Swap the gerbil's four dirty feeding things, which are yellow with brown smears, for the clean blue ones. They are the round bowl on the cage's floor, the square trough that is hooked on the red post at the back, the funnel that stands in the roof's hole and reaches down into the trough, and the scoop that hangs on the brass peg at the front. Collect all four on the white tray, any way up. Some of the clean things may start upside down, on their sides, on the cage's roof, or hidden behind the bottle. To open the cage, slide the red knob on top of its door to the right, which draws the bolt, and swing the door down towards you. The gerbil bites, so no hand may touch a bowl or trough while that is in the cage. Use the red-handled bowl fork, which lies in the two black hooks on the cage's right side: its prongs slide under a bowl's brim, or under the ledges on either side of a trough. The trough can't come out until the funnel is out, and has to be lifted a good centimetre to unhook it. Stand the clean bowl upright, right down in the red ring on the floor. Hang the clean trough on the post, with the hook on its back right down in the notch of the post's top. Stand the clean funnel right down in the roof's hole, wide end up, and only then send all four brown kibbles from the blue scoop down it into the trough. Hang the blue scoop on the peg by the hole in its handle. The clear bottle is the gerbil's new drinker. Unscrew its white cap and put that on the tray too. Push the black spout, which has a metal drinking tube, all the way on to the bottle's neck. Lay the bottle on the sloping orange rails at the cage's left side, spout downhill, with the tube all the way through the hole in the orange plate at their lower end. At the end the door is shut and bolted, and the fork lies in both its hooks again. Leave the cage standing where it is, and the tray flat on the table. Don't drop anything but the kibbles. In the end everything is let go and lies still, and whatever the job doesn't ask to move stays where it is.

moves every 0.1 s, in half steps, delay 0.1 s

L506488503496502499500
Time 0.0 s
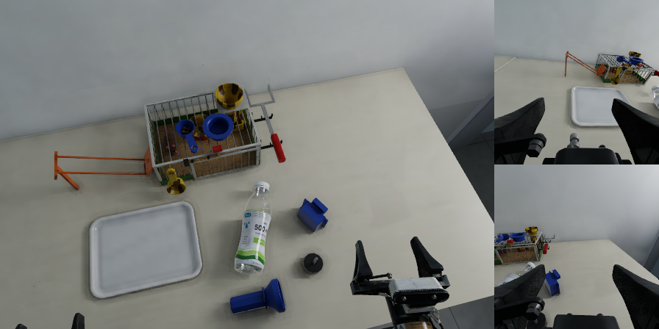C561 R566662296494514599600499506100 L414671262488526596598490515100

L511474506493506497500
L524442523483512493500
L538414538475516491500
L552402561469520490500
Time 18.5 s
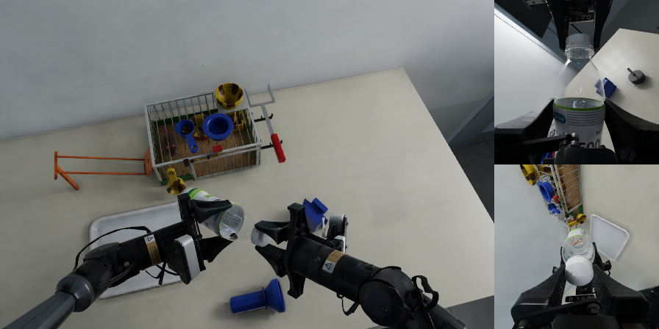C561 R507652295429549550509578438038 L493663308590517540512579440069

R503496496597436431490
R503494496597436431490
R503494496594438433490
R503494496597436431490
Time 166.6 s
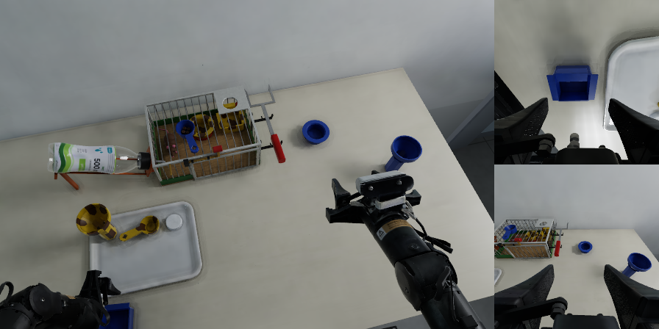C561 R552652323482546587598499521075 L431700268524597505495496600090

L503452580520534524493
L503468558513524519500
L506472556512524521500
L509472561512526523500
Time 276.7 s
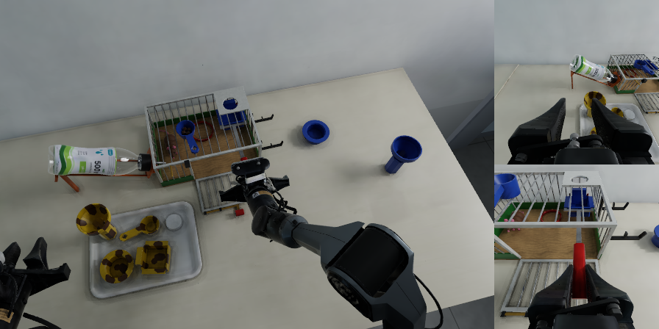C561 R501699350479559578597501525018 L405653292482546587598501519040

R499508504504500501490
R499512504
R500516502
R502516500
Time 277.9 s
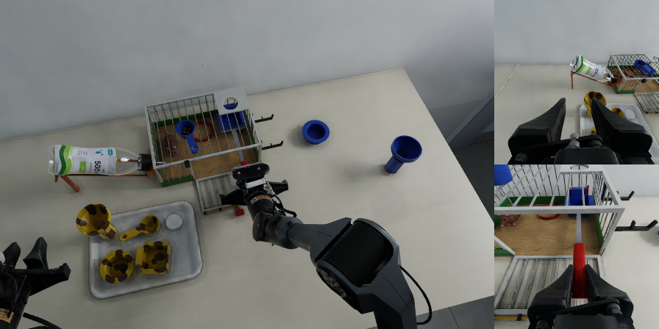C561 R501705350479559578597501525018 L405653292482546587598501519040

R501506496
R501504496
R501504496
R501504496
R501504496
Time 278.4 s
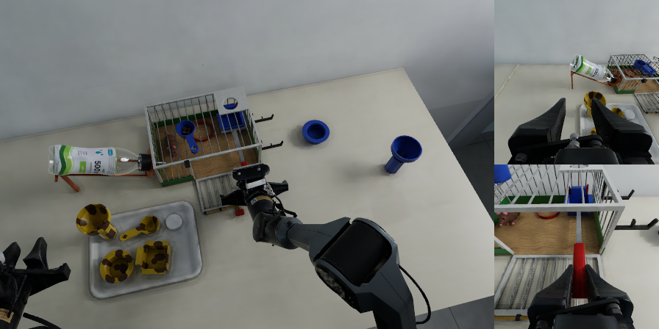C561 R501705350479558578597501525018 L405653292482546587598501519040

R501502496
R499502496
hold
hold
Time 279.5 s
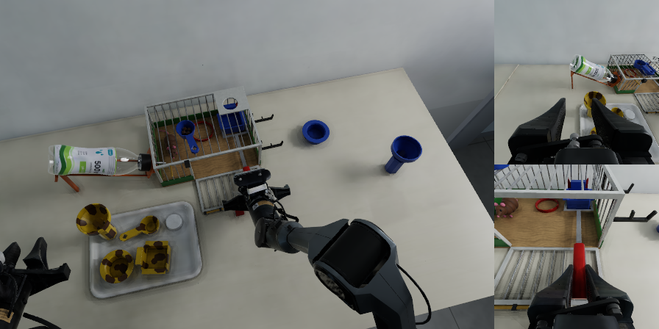C561 R503707347480560578597499525018 L405653292482546587598501519040

R503488472
R503486474
R505488474
R505488472501504504490
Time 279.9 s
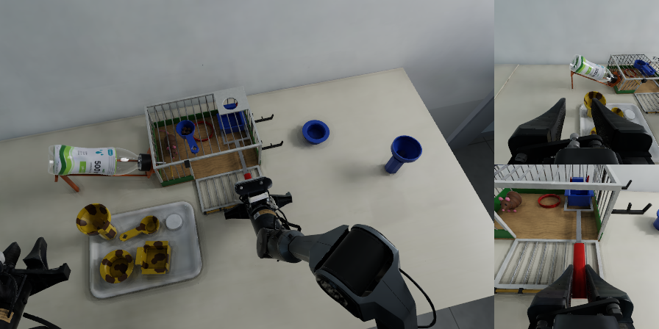C561 R504707342480559578597498526018 L405653292482546587598501519040

R509488463501506504490
R513488454501506504490
R515488444501504504490
R516488440501504504490
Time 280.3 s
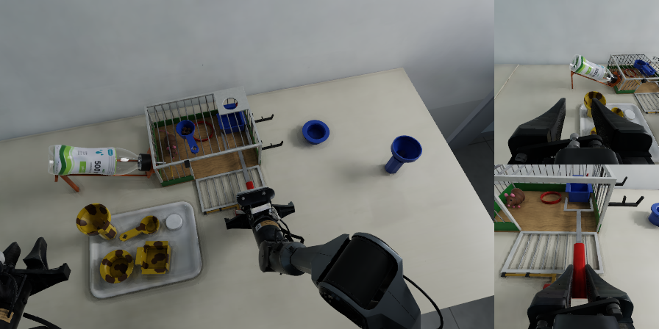C561 R505706334481559578597498525018 L405653292482546587598501519040

R515484432501500504490
R514480425501496504490
R514480429501496504490
R519482430499496504490
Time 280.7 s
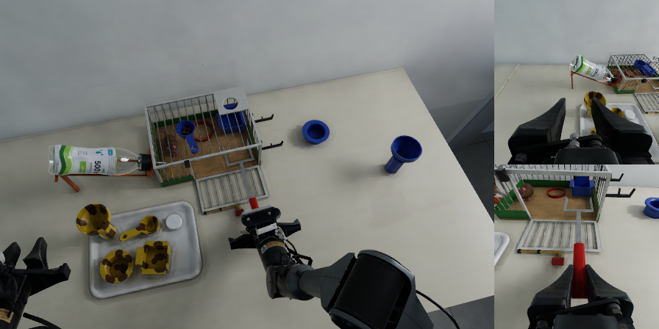C561 R507705323478559578596498528018 L405653292482546587598501519040

R526482428499496504490
R530482428
R539484432500500502490
R551484436
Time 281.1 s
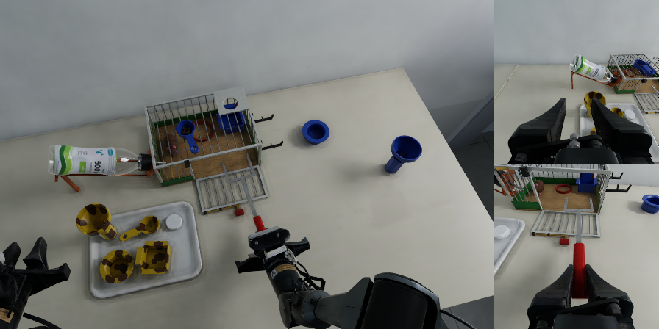C561 R511702311474559577595499533018 L405653292482546587598501519040

R556486441
R566488452499506504490
R575490459499510504490
R564492472500510502490
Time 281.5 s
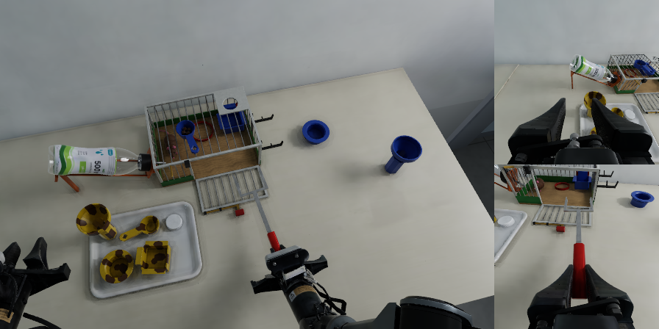C561 R520700301474558577594499533018 L405653292482546587598501519040

R565496488500516502490
R569500499499522504490
R566506515499528504490
R564510528500532502490
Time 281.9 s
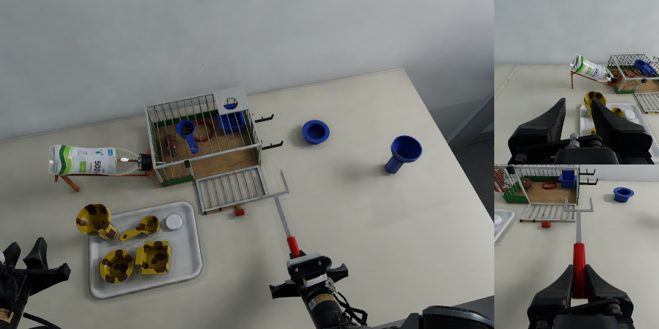C561 R530699298479558579597499526018 L405653292482546587598501519040

R554516547500536500490
R548526558499540496490
R527530570498540498490
R508530577498538498490
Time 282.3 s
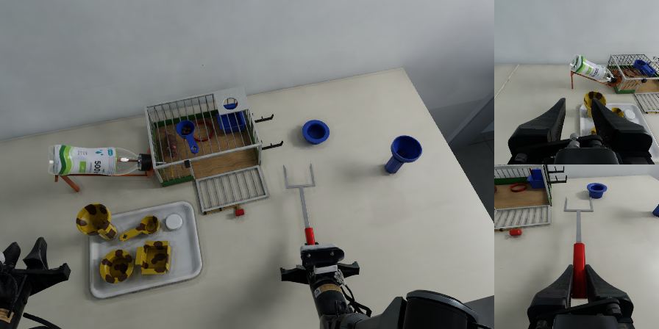C561 R539702305496559581600499505018 L405653292482546587598501519040

R502522562500528500490
R498518553500520500490
R502518545498516498490
R500516543498514498490
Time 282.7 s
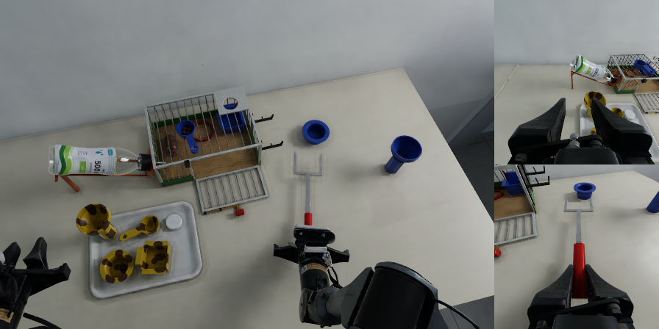C561 R538706316508558581600500491018 L405653292482546587598501519040

R499516536498512498490
R501514527496510499490
R506512522496508499490
R509510518496506499490
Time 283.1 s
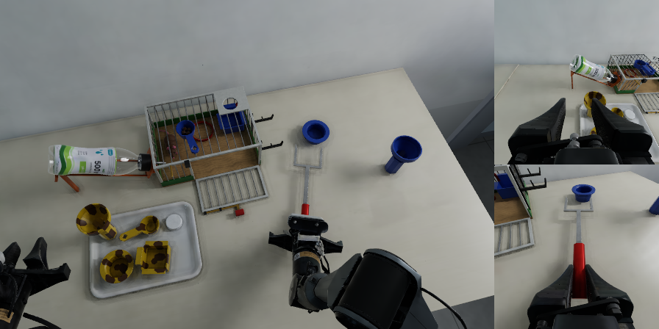C561 R536707321511558581599499487018 L405653292482546587598501519040

R509510518
R507508518
R505508517
R505506515498502500490
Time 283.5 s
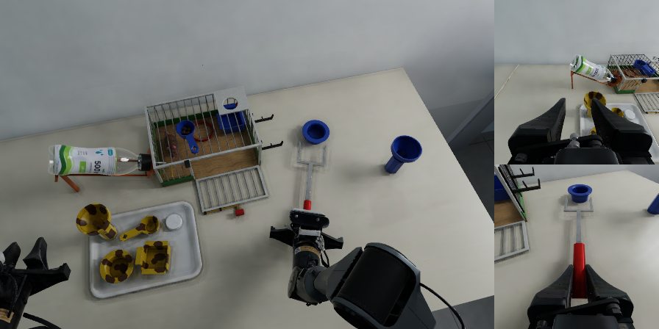C561 R538708324514558580599500484018 L405653292482546587598501519040

R504506511
R503506507
R502506502
R502506502
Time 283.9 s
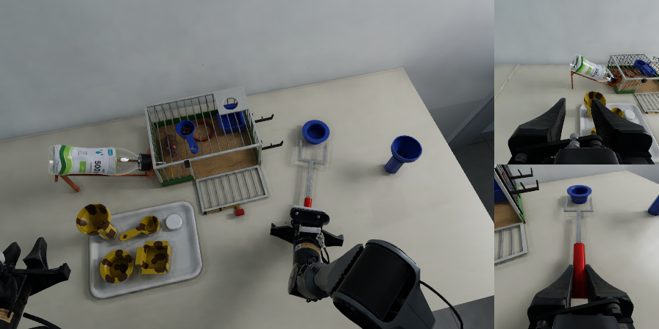C561 R538708325514558580599500483018 L405653292482546587598501519040

R502506502
R502506502
R502504502
hold
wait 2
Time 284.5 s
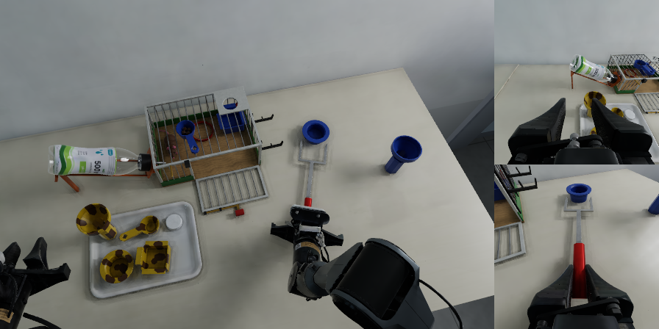C561 R538708326514559580599499483018 L405653292482546587598501519040

hold
R500500502
R499500506498498500490
R501500515
R502500521
R503498527
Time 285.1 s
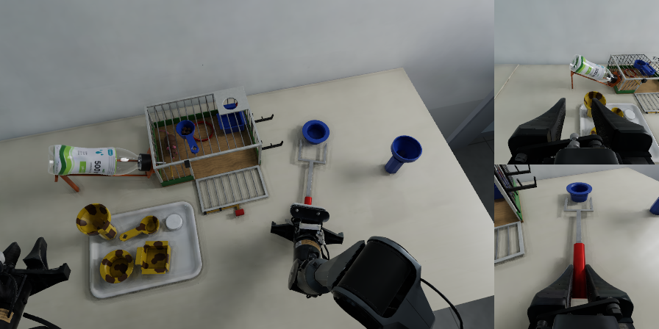C561 R538709327514559579599499483018 L405653292482546587598501519040

R503498529
R505500529
R505500529
R504500531
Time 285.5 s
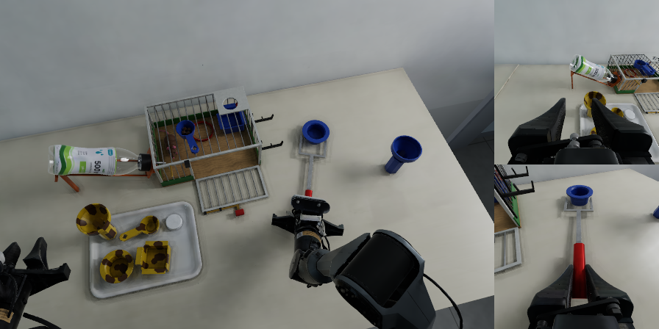C561 R539709332514560579599499483018 L405653292482546587598501519040

R504498531
R504498531
R507498530
R506498522502500498490
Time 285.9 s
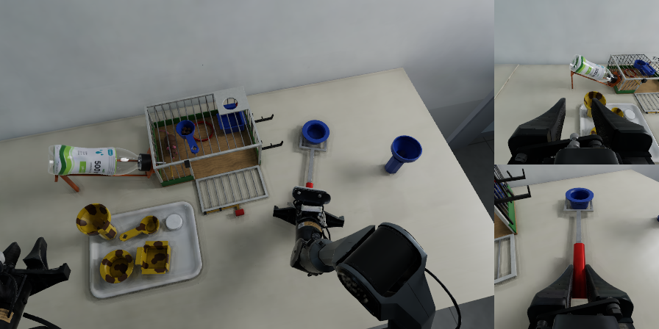C561 R540709337514560579599499483018 L405653292482546587598501519040

R503498515
R500496508
R501492504
R502484502
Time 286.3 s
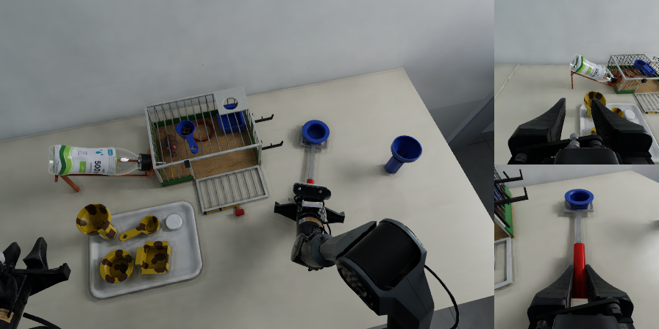C561 R541709339514560579599498483018 L405653292482546587598501519040

R502476502
R502468502504502501490
R502464502506504501490
R500468500507504503490
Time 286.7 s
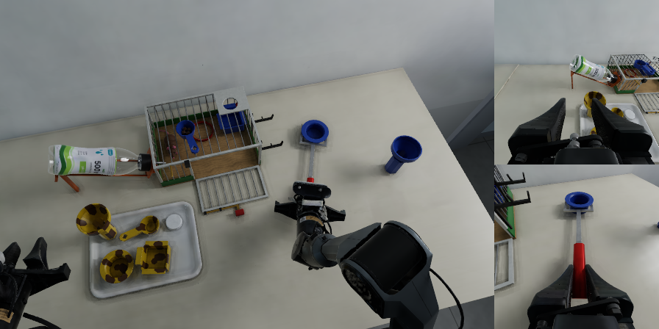C561 R541707340514559579599497484018 L405653292482546587598501519040

R498474500506502503490
R496480499506502503490
R496484499
R498486500
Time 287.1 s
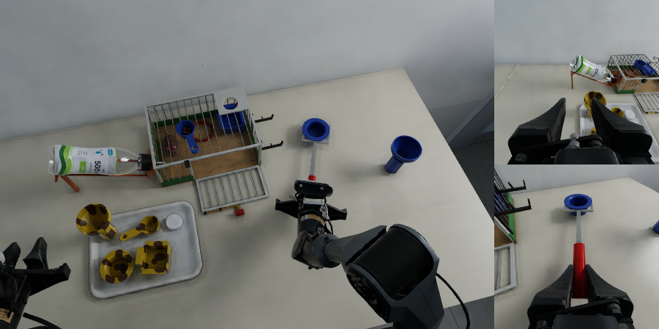C561 R541705340515558580599498483018 L405653292482546587598501519040

R498486500
R498486500
R498488500
R500492500
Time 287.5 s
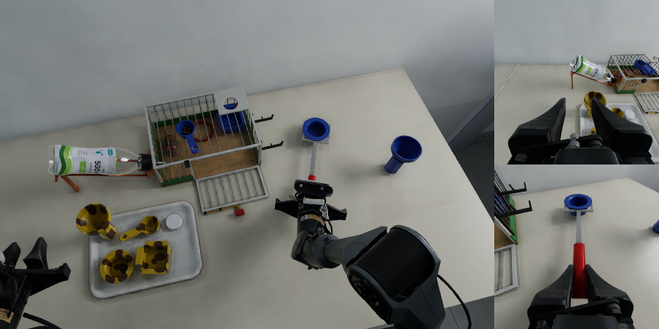C561 R541704340515558580599499483018 L405653292482546587598501519040

R502494500
hold
hold
hold
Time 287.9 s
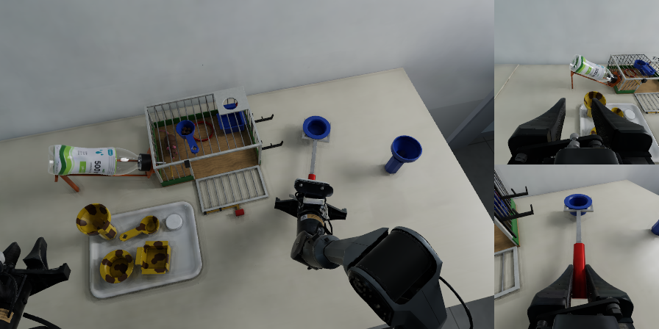C561 R541703340515557581598499482018 L405653292482546587598501519040

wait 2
R502498488
R502494478502500502490
R503492452502498502490
R505490432502496502490
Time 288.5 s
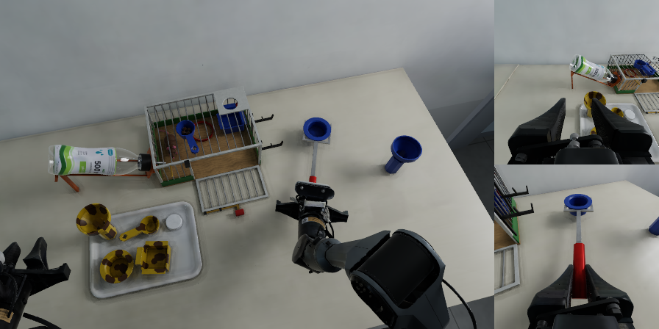C561 R541702336514557581599499484018 L405653292482546587598501519040

R505492444
R505494440500496502490
R503494431500494502490
R505494434500494502490
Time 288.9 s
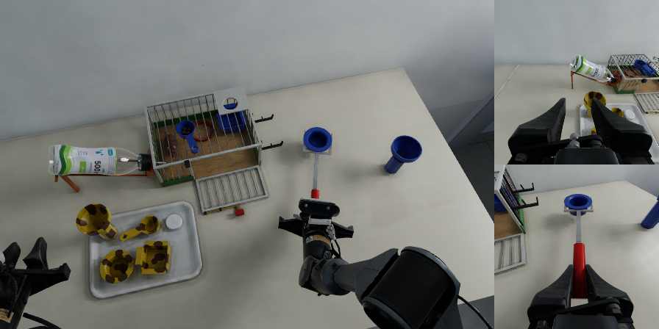C561 R542701327512556582599499487018 L405653292482546587598501519040

R503496429500492502490
R502496425498492502490
R504496436498494500490
R501496433498492500490
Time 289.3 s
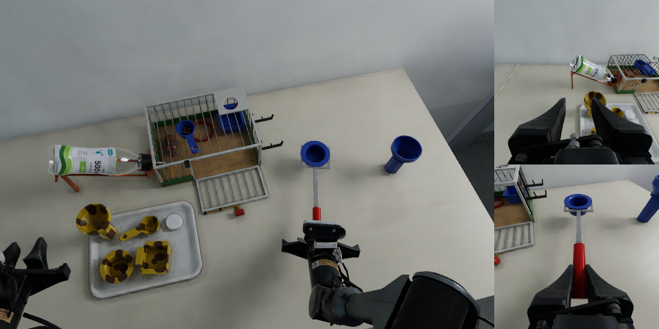C561 R542699314506557582600499493018 L405653292482546587598501519040

R496496426498488498490
R497498442498488498490
R486500444498484498490
R473498440498476498490
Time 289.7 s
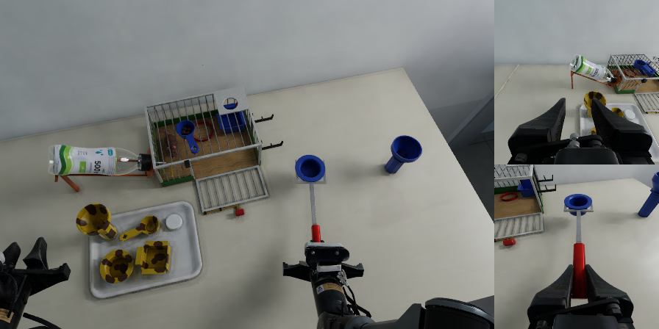C561 R541698304500557582600500500018 L405653292482546587598501519040

R451498446498468498490
R439500456499464496490
R429502478499466496490
R420502495499468496490
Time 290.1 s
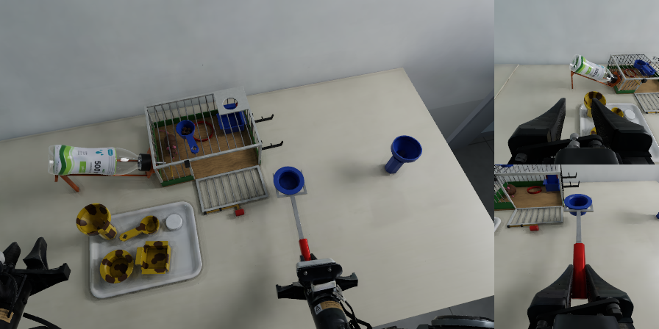C561 R532697295485557581598499518018 L405653292482546587598501519040

R412504514498470498490
R413508528499476496490
R419510541497482495490
R422510548497486493490
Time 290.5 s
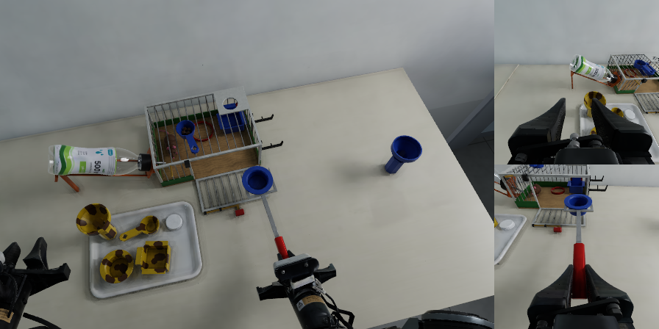C561 R520697298476557579595500530018 L405653292482546587598501519040

R444510536497490493490
R448510539497492495490
R444512548497494495490
R451510542497494495490
